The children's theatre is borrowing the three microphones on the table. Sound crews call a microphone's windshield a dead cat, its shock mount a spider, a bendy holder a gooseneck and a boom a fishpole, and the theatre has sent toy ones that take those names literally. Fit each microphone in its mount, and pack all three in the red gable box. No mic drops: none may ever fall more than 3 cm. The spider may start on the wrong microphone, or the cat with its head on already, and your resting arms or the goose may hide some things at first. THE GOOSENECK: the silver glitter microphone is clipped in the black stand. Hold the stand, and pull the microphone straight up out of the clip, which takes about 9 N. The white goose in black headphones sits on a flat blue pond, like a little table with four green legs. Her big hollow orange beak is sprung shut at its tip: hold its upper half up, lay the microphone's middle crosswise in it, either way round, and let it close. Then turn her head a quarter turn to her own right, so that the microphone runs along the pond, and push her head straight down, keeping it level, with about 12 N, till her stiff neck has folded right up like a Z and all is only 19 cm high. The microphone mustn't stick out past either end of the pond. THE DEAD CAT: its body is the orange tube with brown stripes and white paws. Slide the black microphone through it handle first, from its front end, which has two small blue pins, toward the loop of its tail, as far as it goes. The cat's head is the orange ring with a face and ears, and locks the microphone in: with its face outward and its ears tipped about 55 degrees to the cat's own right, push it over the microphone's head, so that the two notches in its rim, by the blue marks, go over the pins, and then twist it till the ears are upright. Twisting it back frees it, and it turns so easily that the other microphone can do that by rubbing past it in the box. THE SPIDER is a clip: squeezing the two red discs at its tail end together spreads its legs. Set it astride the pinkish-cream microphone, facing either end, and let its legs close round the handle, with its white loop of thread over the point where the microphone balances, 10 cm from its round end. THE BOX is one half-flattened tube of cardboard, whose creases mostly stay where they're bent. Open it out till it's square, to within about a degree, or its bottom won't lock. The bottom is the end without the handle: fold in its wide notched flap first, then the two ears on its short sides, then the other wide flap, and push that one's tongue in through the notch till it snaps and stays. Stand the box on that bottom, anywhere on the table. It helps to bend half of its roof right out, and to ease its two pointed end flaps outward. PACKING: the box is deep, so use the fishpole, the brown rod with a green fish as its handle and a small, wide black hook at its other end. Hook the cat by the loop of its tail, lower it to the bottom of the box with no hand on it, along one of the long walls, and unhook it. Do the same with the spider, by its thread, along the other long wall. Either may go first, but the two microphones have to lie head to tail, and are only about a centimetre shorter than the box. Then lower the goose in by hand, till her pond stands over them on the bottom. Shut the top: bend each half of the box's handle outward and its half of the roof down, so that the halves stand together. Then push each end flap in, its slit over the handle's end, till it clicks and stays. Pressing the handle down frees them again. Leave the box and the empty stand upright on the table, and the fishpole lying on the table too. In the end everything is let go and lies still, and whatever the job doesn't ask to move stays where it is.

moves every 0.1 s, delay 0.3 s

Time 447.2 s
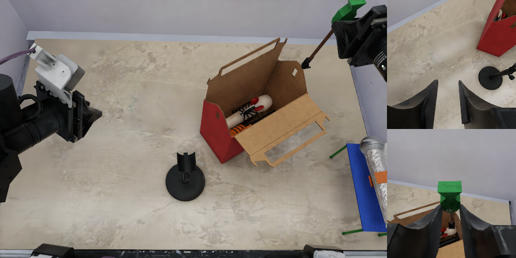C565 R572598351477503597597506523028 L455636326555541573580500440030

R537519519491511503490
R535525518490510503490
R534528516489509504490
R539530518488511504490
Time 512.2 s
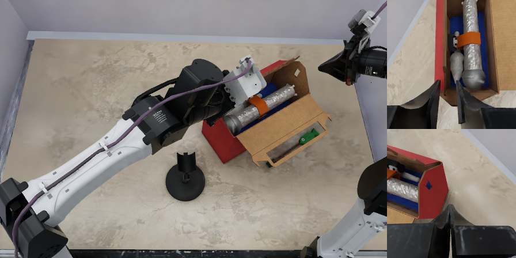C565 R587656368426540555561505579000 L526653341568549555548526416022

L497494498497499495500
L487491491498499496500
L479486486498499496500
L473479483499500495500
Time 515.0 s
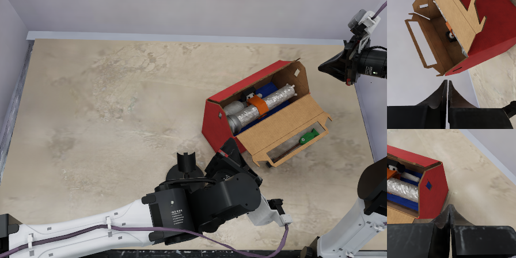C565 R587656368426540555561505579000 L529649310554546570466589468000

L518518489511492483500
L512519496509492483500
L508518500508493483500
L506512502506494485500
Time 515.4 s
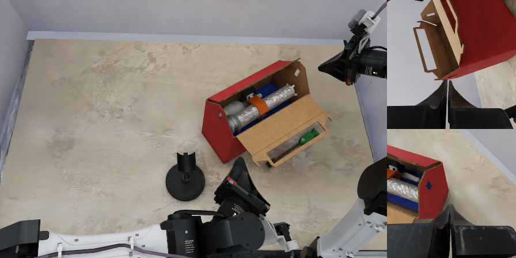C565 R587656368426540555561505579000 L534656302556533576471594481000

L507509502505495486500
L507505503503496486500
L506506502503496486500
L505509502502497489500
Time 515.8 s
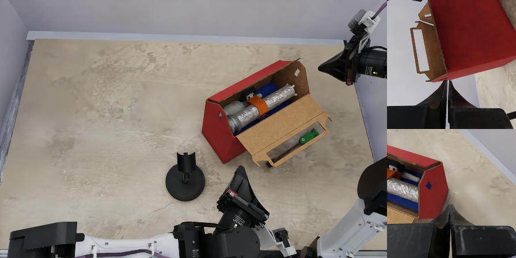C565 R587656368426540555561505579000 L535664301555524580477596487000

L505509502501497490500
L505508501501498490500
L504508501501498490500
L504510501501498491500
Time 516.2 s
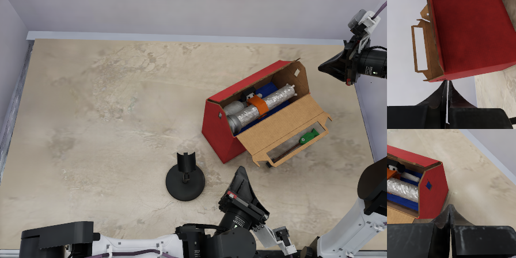C565 R587656368426540555561505579000 L536666302555518582482598490000

L504509501500498492500
L504506501500498492500
L503503501500498492500
L502502501499498493500
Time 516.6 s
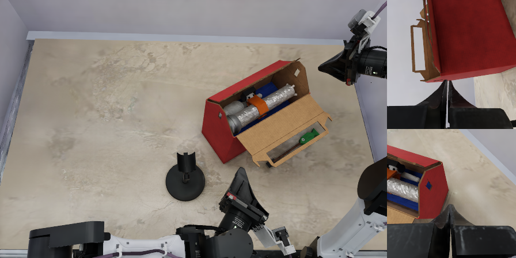C565 R587656368426540555561505579000 L537669302555516582485598491000

L502503500499498494500
L502504500499498494500
L502504500499498495500
L502504501499498494500
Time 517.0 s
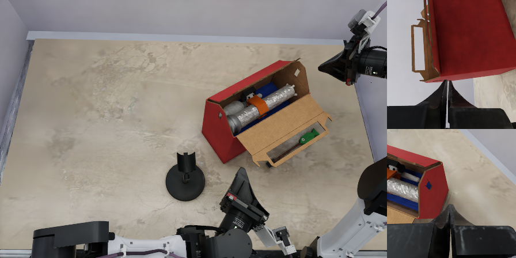C565 R587656368426540555561505579000 L537669302555514582487599492000

L503504501499499495500
L503504501499499495500
L503504500499499495500
L503505499499499495500
L503504499499499495500
L503505500499499495500
L503504501499499495500
L503504500499499494500
L503504500499499494500
L503504500499499494500
L503504500499499495500
L503505500499499495500
L503504500499499495500
L502503500499499495500
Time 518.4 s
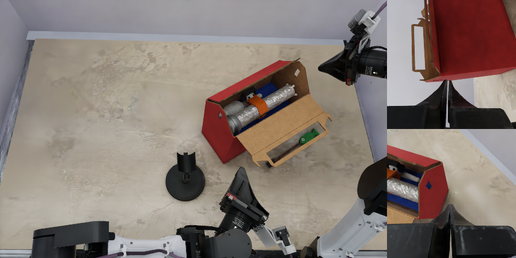C565 R587656368426540555561505579000 L537669302555513583488599492000

L502502500499499495500
L502502500499499496500
L502503500499499496500
L502503500499499496500
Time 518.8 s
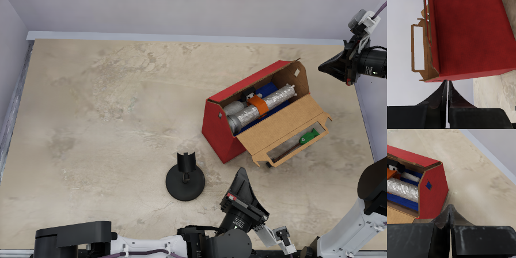C565 R587656368426540555561505579000 L537669302555513583488599492000

L508503514499499497500
L515503527499499498500
L521503533499500499500
L524494539
L524486537499502497500
L519473525497503495500
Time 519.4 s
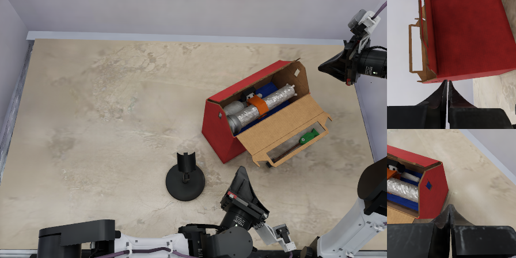C565 R587656368426540555561505579000 L538671305554514583487599492000

L513464515495503493500
L507462508491504496500
L503457505488504498500
L497451509486504498500
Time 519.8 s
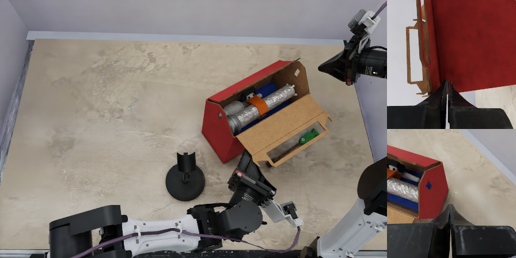C565 R587656368426540555561505579000 L542668315552515584486599491000

L493451514485503498500
L489461517484503501500
L486471519484503503500
L484480521483503505500
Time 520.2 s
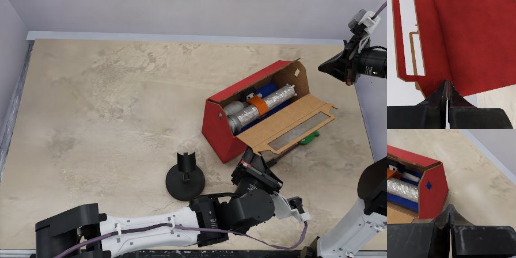C565 R587656368426540555561505579000 L543660317554524580481597483000

L482484522483503505500
L486486515487502502500
L491487507491501498500
L487472487495500496500
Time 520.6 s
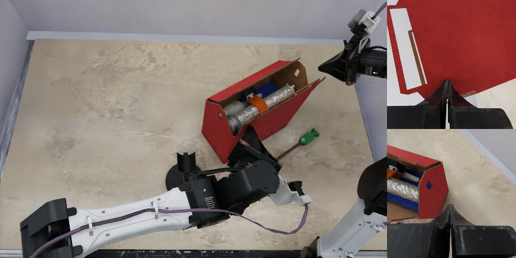C565 R587656368426540555561505579000 L540654323554539575473592471000

L481453473498499495500
L476443476494497488540
L474438484489494480540
L477451498484491476540
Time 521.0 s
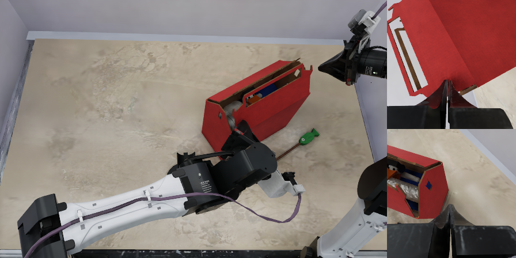C565 R587656368426540555561505579000 L536655325551549570466587464000

L482471506479490475540
L487488509477490477540
L492494508475491477531
L495492506475491475509
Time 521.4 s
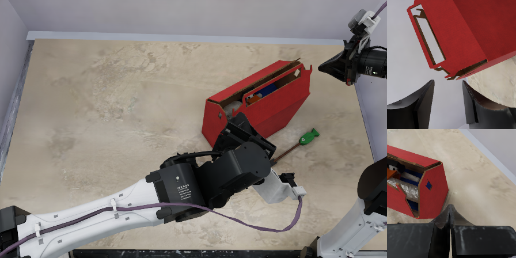C565 R587656368426540555561505579000 L530641320555548568477587457048

L497490507475491474500
L498492507475491474500
L499493507475491475500
L500493506475491475500
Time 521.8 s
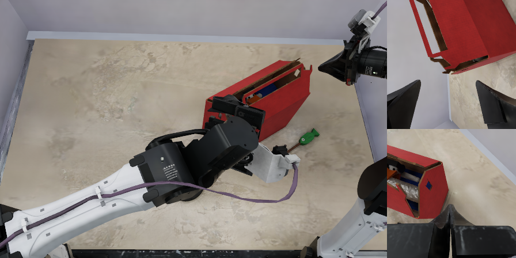C565 R587656368426540555561505579000 L525641323557552564496579439085

L502492506475491475500
L503493507475492475500
L503494507475492475500
L503493507476492474500
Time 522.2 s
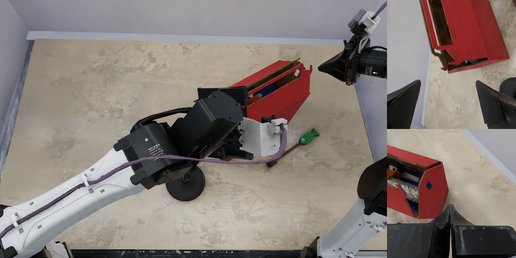C565 R587656368426540555561505579000 L522640326561554558516563424085

L504491507476492474500
L506486508477492472500
L507481510478493471500
L507481508480493473500
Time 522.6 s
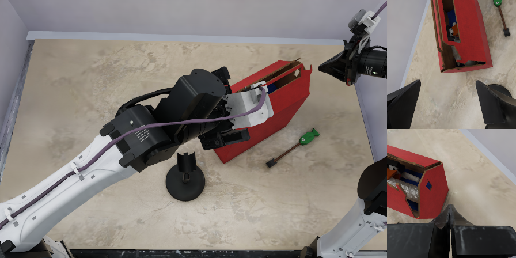C565 R587656368426540555561505579000 L520641329565554553534542416085

L508483506482494476500
L508485503485496479500
L509486502490498484500
L509486502494499488500
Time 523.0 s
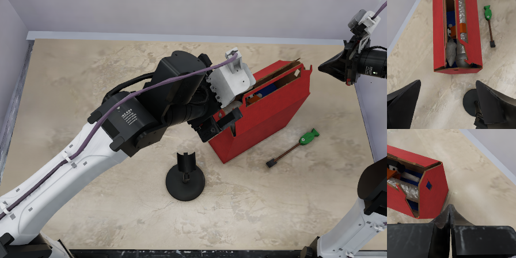C565 R587656368426540555561505579000 L518641332570552549547517414085

L508487502497499491500
L508488502498500492500
L508488503499500493500
L508488503499500493500
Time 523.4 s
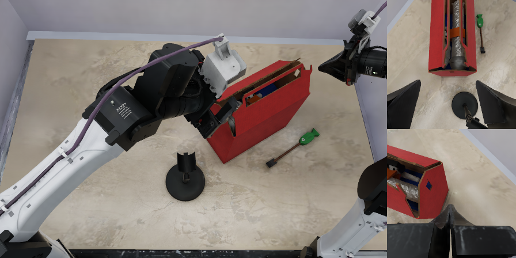C565 R587656368426540555561505579000 L518641332573550546551504414085

L507488503500500493500
L507488503500500493500
L507488504500500493500
L507488503500500493500
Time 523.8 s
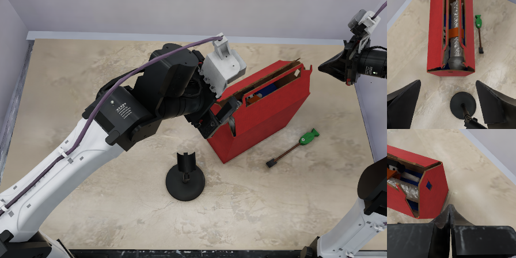C565 R587656368426540555561505579000 L519641331574550546551503414085

L507488503500500493500
L507488503500500493500
L506488503500500494500
L506489503500500494500
L506489503500500494500
L505490504500500495500
L505490504500500495500
L504490504501500495500
L504490504501500496500
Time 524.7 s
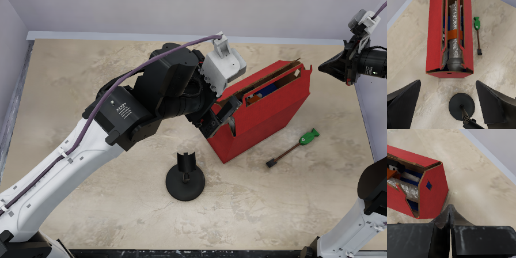C565 R587656368426540555561505579000 L519640331575549545551501414085

L504491504501499496500
L503491504500499496500
L503491504500499496500
L503491504500500496500
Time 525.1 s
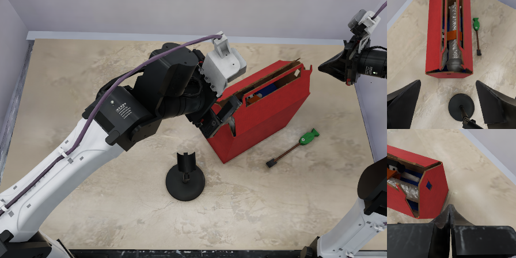C565 R587656368426540555561505579000 L520640331575548545551501414085

L503491504501500496500
L503491504501500496500
L514492509501499495500
L525493513502500495500
L534496517502500495500
L539498519501500495500
L538500517501500496500
L535497516501499496500
L530497515502499496500
L527498514502498496500
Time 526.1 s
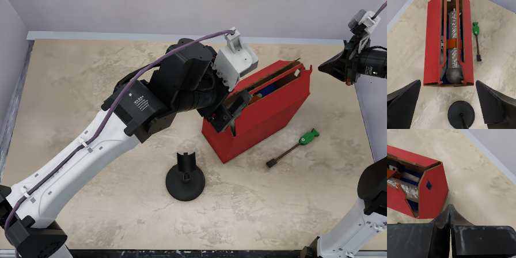C565 R587656368426540555561505579000 L527642335576548544550500414085

L523502513502498496500
L522503513502498496500
L521504513502498496500
L521503514502498495500
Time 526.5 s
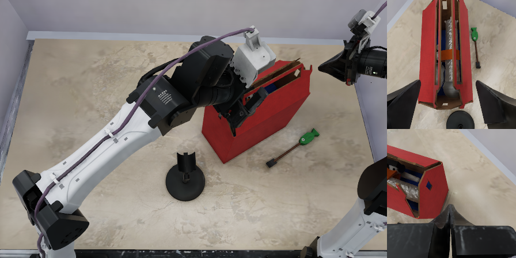C565 R587656368426540555561505579000 L535645339577548543549500413085

L517497511503498495500
L513492508503498495500
L508492506502498496460
L505496506501499496460
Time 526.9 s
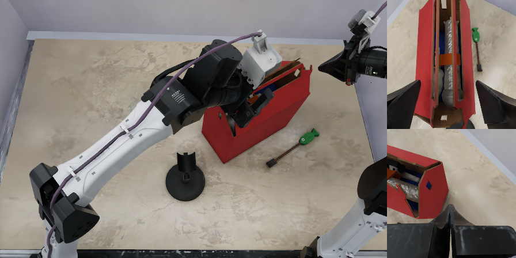C565 R587656368426540555561505579000 L539650341576549543549499413085

L504497506501499496460
L504498506502499496460
L503499506502499497460
L502496507502500496472
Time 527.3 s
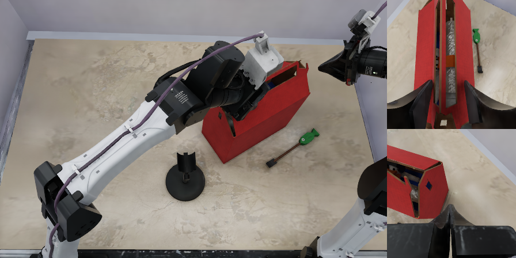C565 R587656368426540555561505579000 L540651342576548543550500413046

L501491508502499495492
L501486510504499495495
L500487510504499494495
L500488510504499494495
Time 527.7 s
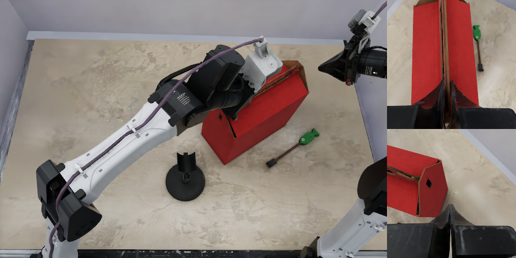C565 R587656368426540555561505579000 L540655342575550542549499413007

L500488510504500494495
L500487510504500494495
L500488510504500495495
L500490509505500495495
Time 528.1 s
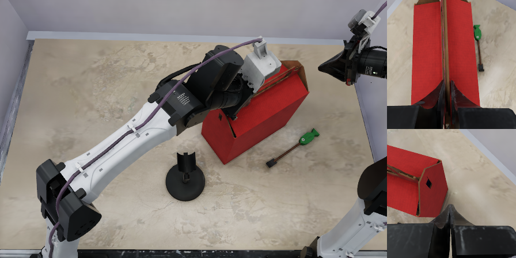C565 R587656368426540555561505579000 L540656342576550542549499413006

L500492509505499495495
L500494509505499495495
L501493508505500495496
L501492507505500495496
